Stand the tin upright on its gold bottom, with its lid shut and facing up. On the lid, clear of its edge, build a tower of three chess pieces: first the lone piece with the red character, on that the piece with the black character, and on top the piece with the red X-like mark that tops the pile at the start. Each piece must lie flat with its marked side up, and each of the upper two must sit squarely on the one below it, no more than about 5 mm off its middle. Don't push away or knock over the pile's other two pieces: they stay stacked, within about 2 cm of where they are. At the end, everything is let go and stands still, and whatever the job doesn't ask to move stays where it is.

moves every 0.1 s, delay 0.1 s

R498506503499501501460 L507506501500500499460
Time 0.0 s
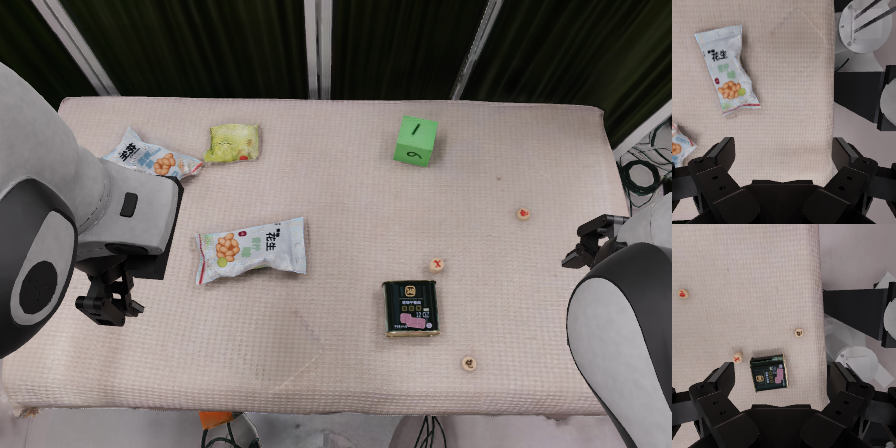C568 R570635280499600500487499401085e559550163 L445637290500600498493498400085e435550173

R497512506498501501460 L515511502500501499460
R494522511496503503460 L529521504500502497460
R491531517495504504460 L541530506500503496460
R488542524492507507460 L555540507500504493460
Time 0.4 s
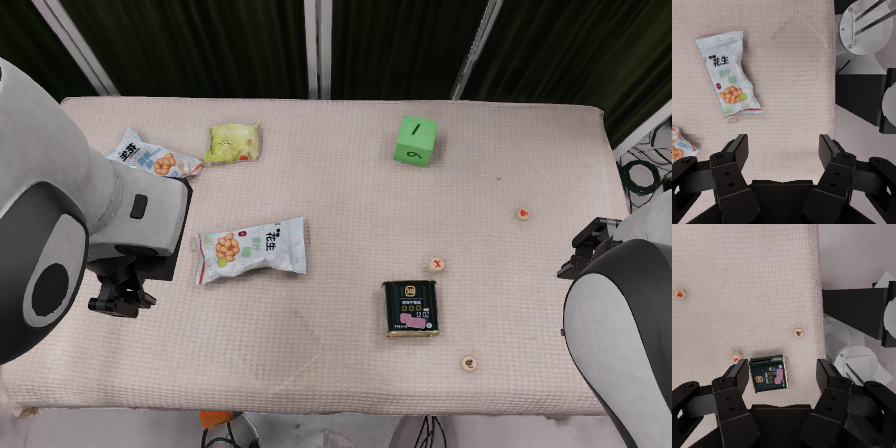C568 R569637281498600498486498401056e559549165 L449639290501600499491499400058e435550175

R485548529489509509460 L563546509500505492460
R483555535485511512460 L570550510499506490460
R482559540483513513469 L574552510499506489465
R483563543481514514479 L576553511499507488475
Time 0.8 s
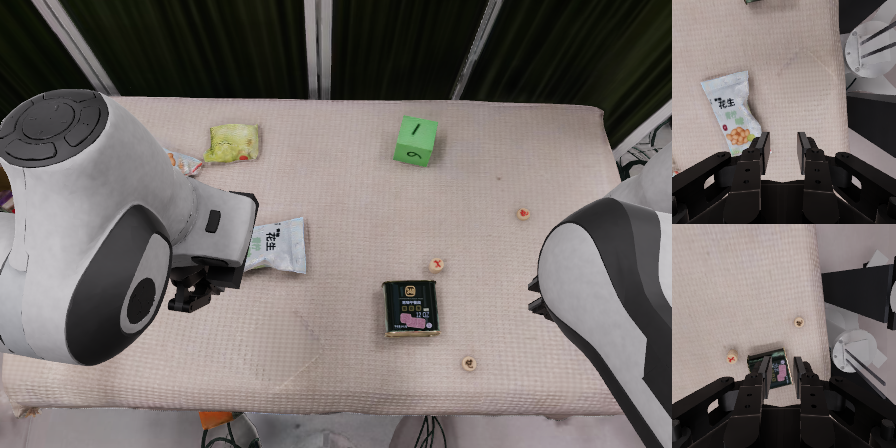C568 R566650286489599490479487403016e561545181 L467649292510599500485502401021e434547183

R483565545480514514488 L576554512499508487484
R484564542481513513500 L573556512499509488493
R485563539483512512500 L571557512499509488500
R486558532485510510500 L565555513499508490500
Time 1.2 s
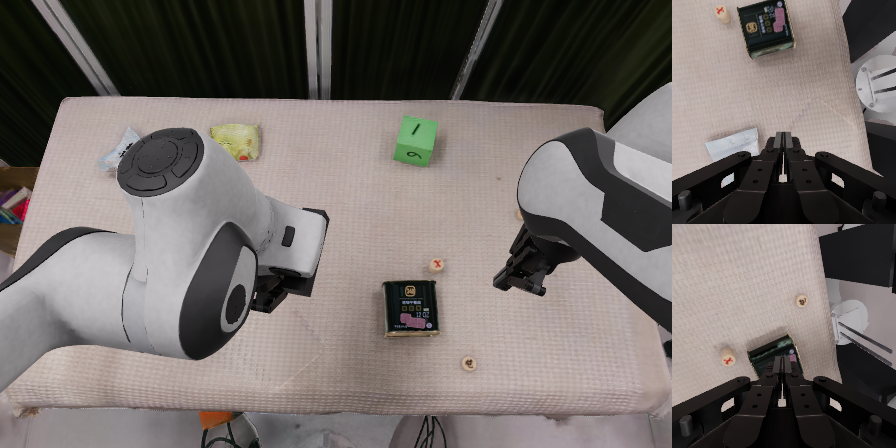C568 R561666296473593475470468410001e564543209 L489663294523597499477504403001e436543200

R487553526487509509499 L560554514499507492500
R488546520490507507499 L551552514500505495499
R490541515493505506499 L543551513500504496499
R491534510496503504499 L533547511500503498499
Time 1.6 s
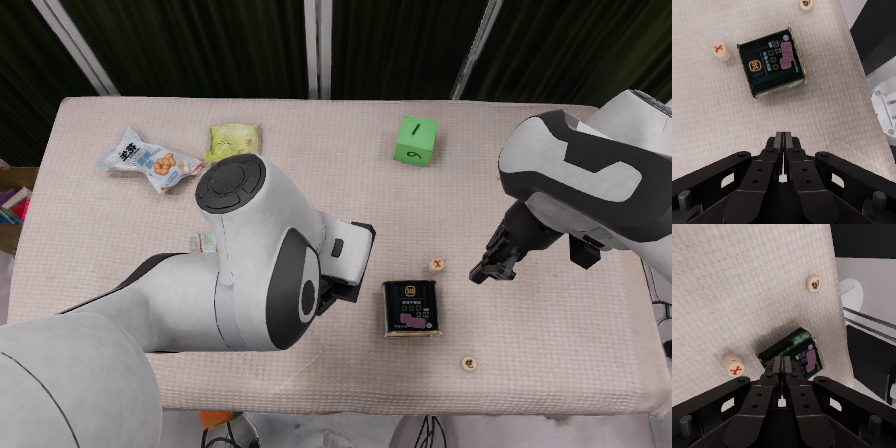C568 R557681301463587467465455418001e566549230 L506676296532595497472506404001e445543218

R492530507498501503499 L525543509
R493524506 L517536508
R494520505 L513529507
R495514505 L509520506
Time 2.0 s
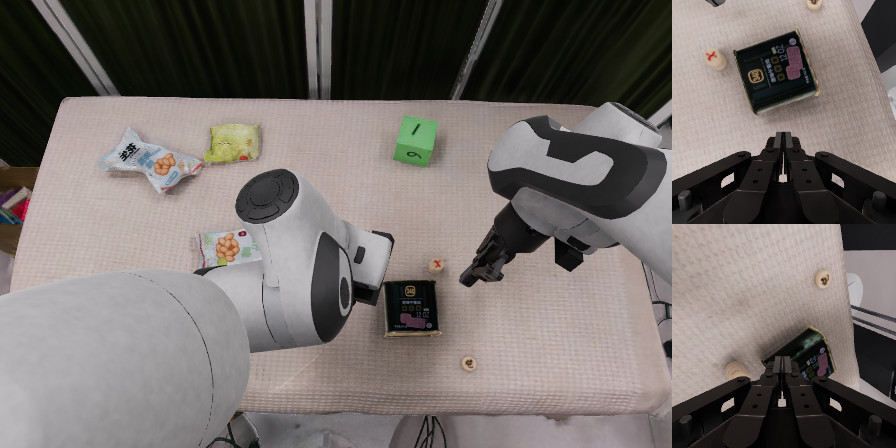C568 R556689302461585465465451420001e566553237 L512687297533594495470506405001e453546229

R496510505 L506513505
R496507505 L505508504
R496506505 L504506503
R497506504 L504505502
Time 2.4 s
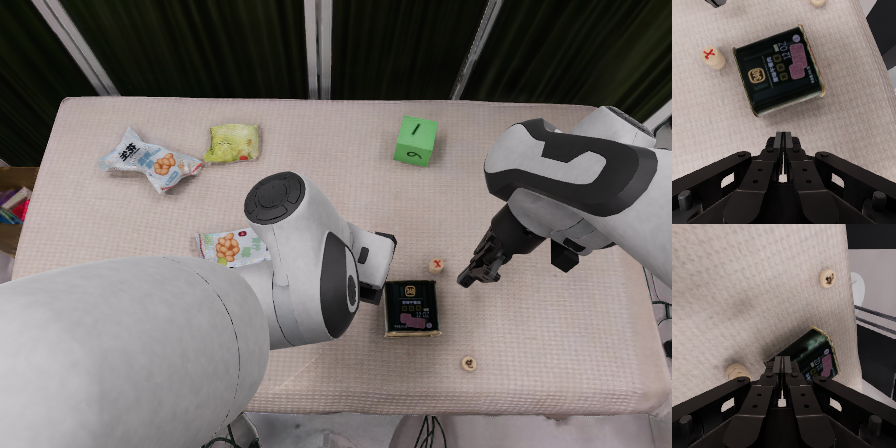C568 R555690303460585465465451420001e566554239 L513690298533594495470505405001e455548233

R498505502 L503506502
R499503501 L503506501
L502505501
L501503501
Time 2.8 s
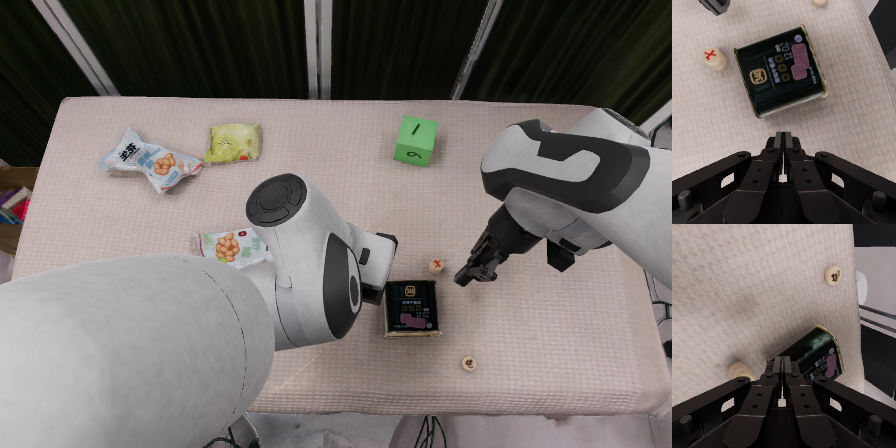C568 R555692303460585466466451420001e566554240 L514690298533594496470506405001e455548233

hold
hold
hold
hold
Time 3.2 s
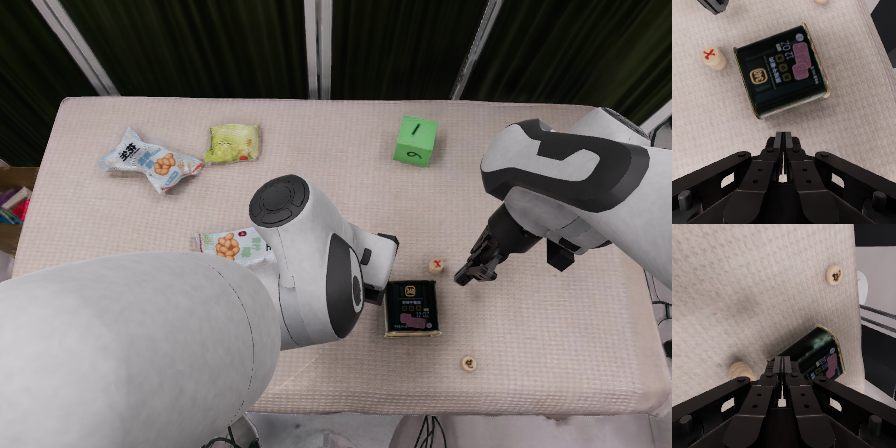C568 R555692304460585466466451420001e566554240 L514691298533594496470506405001e456549234

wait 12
R500505498 L499504499
R500511497 L499510500
R499519495 L500519500
R499527495 L500527500
R498531494 L502532500
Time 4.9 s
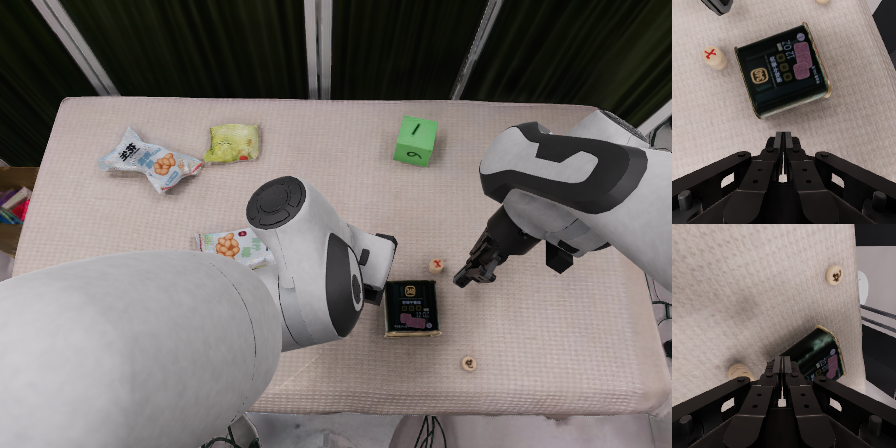C568 R555693303460585466465452420001e566555241 L514692298534594496470507405001e457549235

R497533495 L505534500
R496530496 L508530503
R495526497 L511527504
R494520498 L512521505
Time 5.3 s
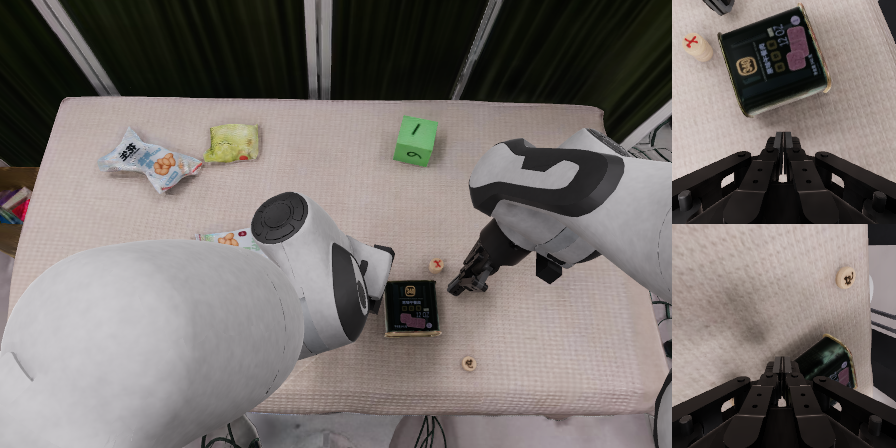C568 R553700301460585466465451420001e566557244 L514700297533594496470507405001e460552240

R494516499 L512516505
R496511499 L509512505
R498509500 L507509505
R499508500 L505507504
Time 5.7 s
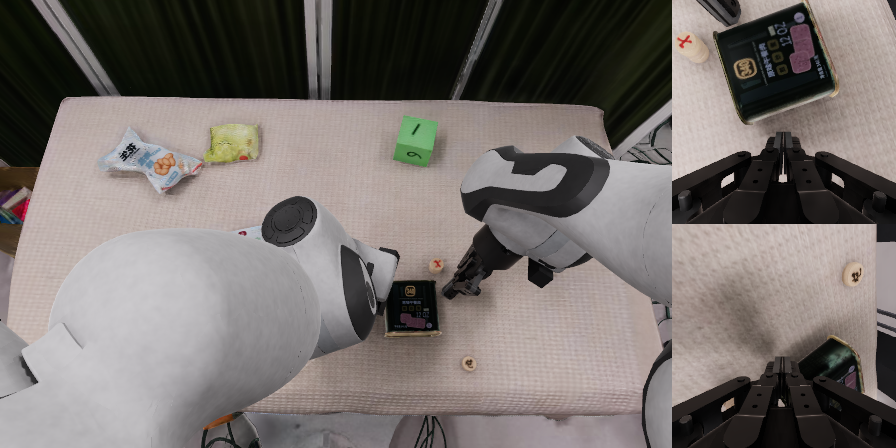C568 R552703300460585466465451420001e566558246 L516703297533594496470506405001e462554243

R500507500 L504506504
R500507500 L504506503
R500507500 L504506503
R500507500 L503506503
R499505500 L502505502
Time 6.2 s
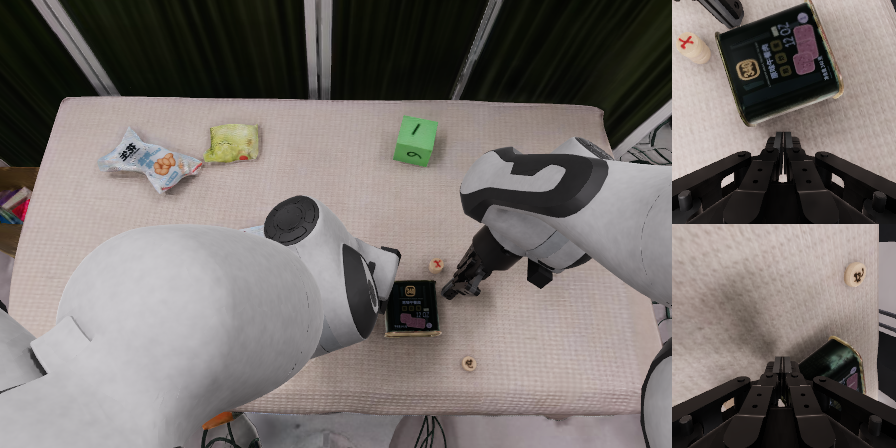C568 R552704300460585466465451420001e566558246 L517703298533594496470507405001e463554244

R499503500 L501503501
hold
hold
R501499502
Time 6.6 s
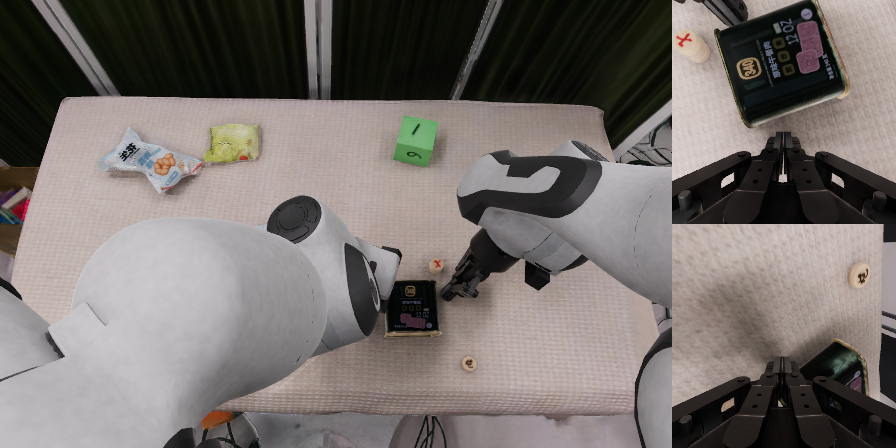C568 R551705300460585466466451420001e566559247 L517705298533594496470506405001e463555245

R501499502
R501499502
R501499501
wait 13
R496499500500501500499 L502500499
R492499500 L507500499
R486499499 L513499500
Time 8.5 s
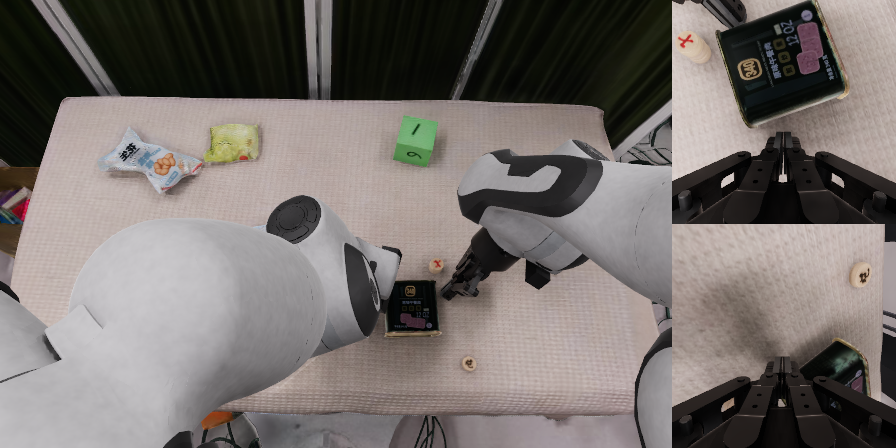C568 R552705301460585466465452420001e566559247 L517704298533594496470507405001e463555245

R482498498 L518498500
R480498497 L521498501
R481498497 L522497502
R481497496 L522496502
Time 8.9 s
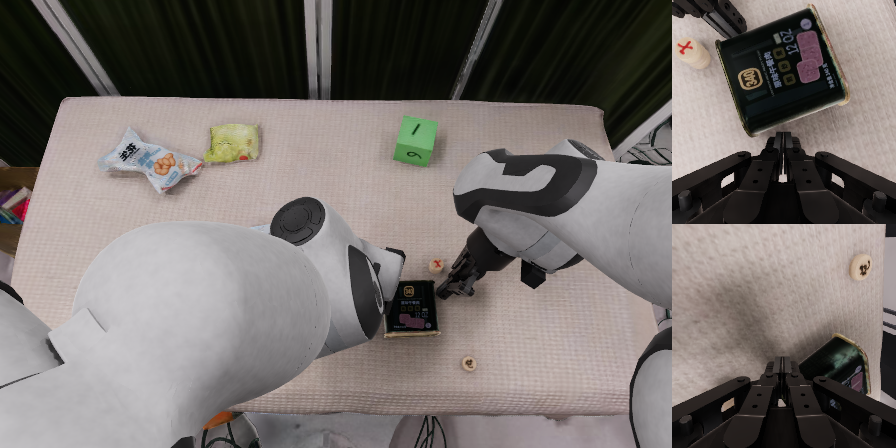C568 R550705301460585466466452420001e565559247 L518704298533594496470507405001e463555245

R481497496 L521495502
R482493495 L521491501
R482488495 L520486501
R482479493 L520477499
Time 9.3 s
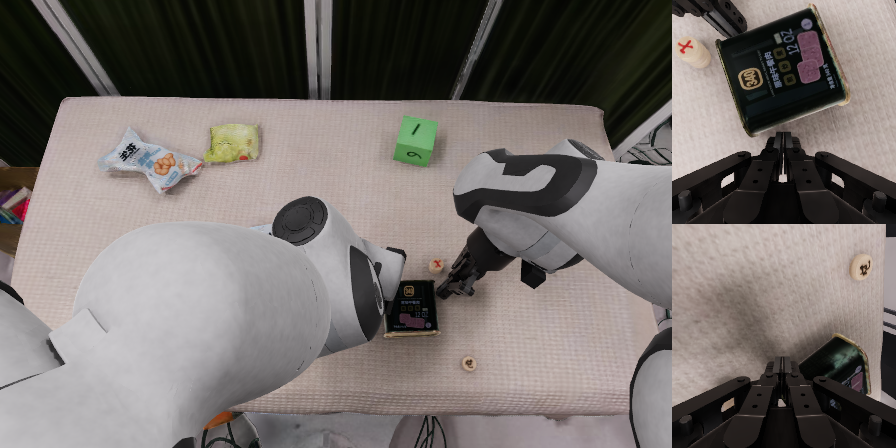C568 R550705301460585466466452419001e565559247 L519704298532595496470506405001e463555244

R482470491 L519468497
R482461487 L519460493
R482455483 L518454490
R483452478 L518452487
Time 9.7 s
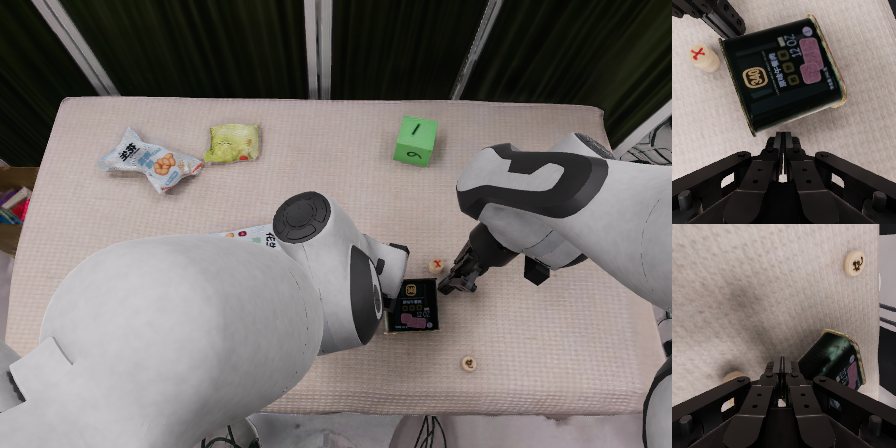C568 R550700302460586468465454419001e565556243 L519699298531595497470507405001e461552240

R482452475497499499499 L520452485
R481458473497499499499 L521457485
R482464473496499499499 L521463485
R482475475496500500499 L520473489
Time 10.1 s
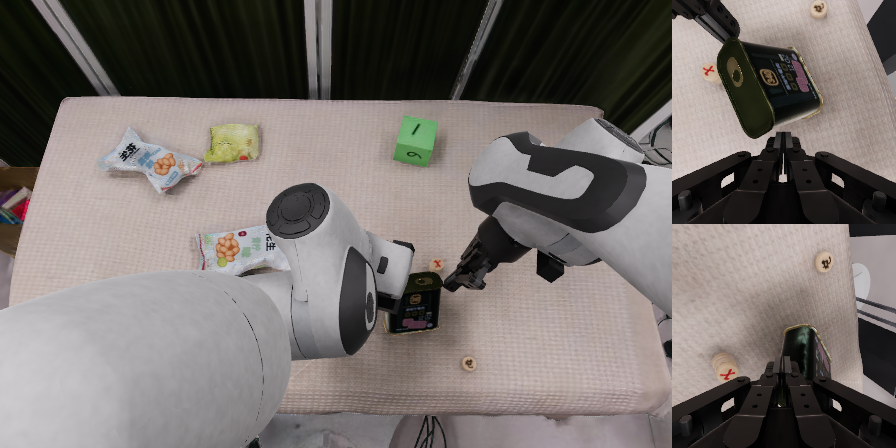C568 R549689300459586469465454419001e564551235 L519688295532595497470507405001e456548231

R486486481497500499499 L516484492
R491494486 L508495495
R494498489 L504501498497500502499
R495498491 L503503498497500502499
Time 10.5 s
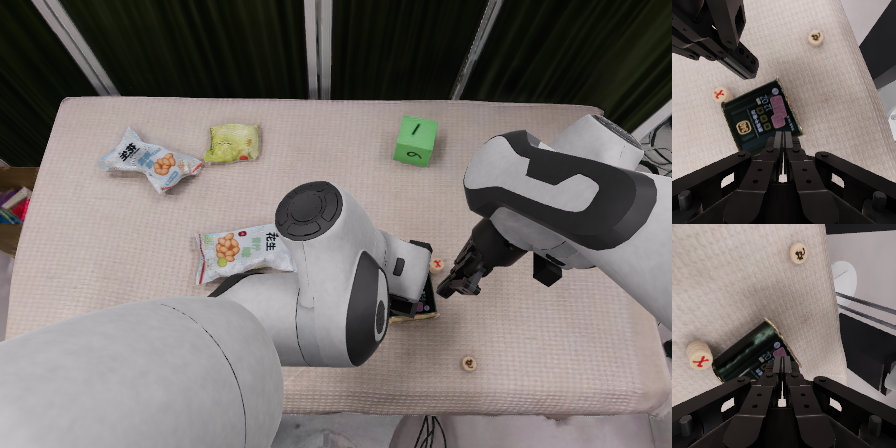C568 R545685296459585467467452419001e563549230 L524682293534594498469509405001e454546227

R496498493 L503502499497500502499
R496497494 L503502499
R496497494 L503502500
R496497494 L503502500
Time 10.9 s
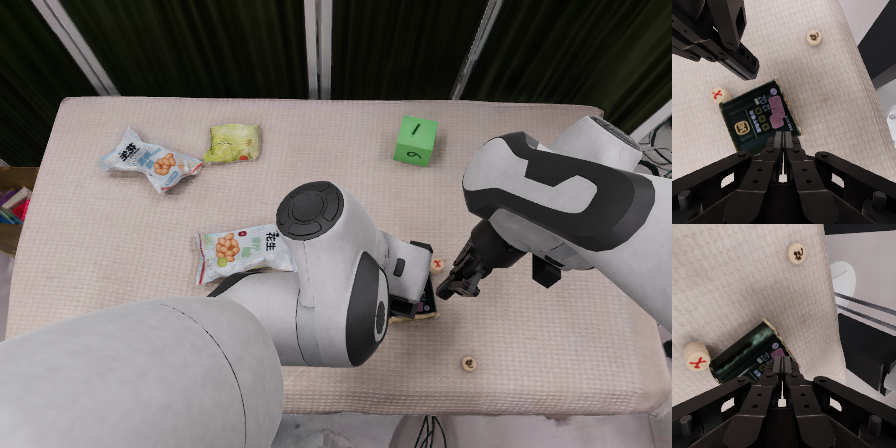C568 R545685296459585466466452419001e563549230 L524682293534594497469509405001e454546227

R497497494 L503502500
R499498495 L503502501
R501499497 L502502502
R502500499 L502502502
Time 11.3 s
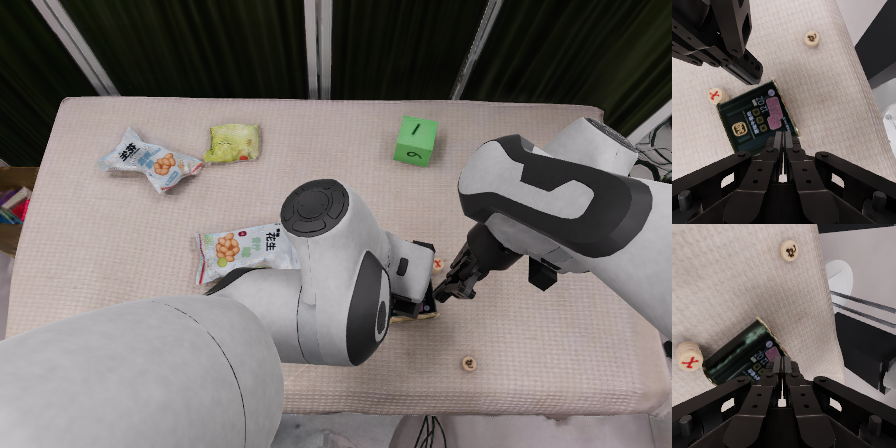C568 R544684294459585466465451420001e563548229 L524682292533594496469507405001e454546227

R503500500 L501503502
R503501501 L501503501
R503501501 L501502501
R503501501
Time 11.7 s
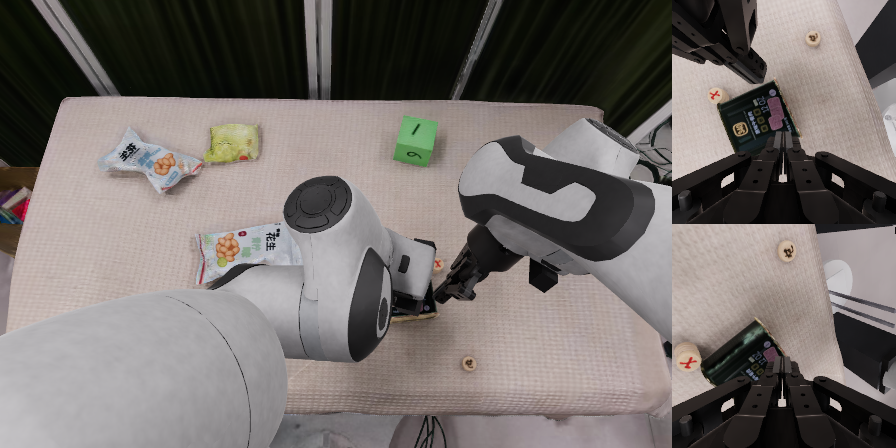C568 R544684294459585466465451420001e563548228 L525683293533594495469506405001e454546228

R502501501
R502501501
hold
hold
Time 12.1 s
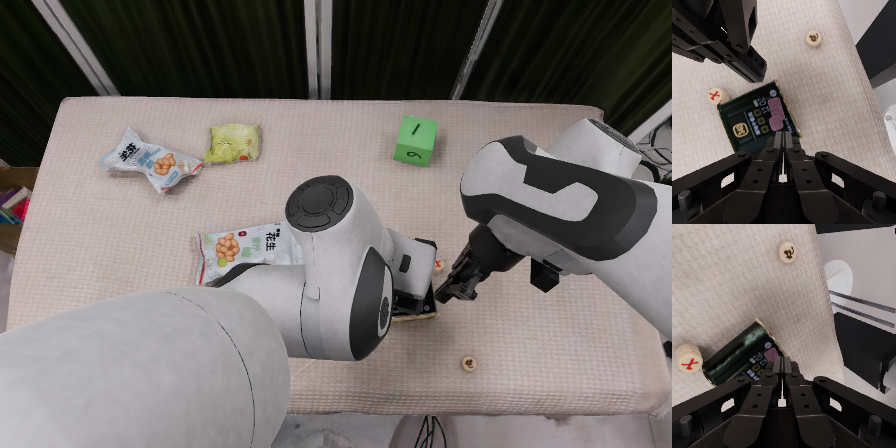C568 R544684294459585466465451420001e563548228 L525683293533594495469506405001e455546228

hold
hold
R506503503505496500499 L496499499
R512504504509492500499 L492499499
